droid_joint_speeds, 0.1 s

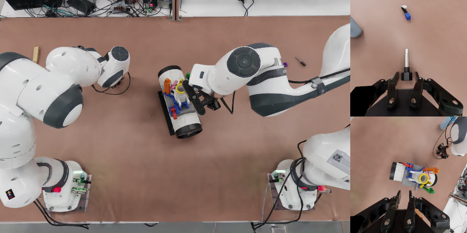R joints -36 53 115 -131 -63 102 -16, 263 -89 320, 23 14 -96, 83 49 27, 26. L joints -62 33 33 -129 6 157 -100, 508 337 17, 18 31 -93, 87 -49 1, 50. Camera -87 14 1038, 35 0 -94, -1 -100 0

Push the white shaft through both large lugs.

[0.00, 0.00, 0.00, 0.00, 0.00, 0.00, 0.00, 0.70, -0.01, 0.00, 0.00, -0.01, 0.00, 0.01, 0.00, 0.41]
